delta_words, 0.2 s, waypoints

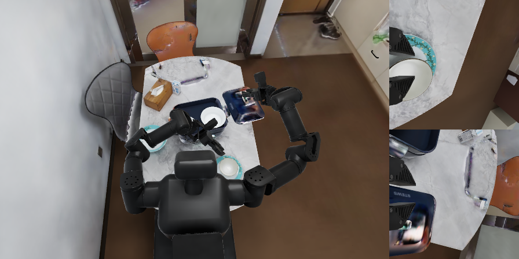R 321 1022 831, -32 70 63, 89 0 46, 27. L 172 1160 496, 68 66 -31, 4 -46 -89, 32. Camera 1293, 1 87 49, 100 -1 0

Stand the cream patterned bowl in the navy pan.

R right 0 open 1 L left 2 down 21 near 1 cw 1 tipleft 1 open 1
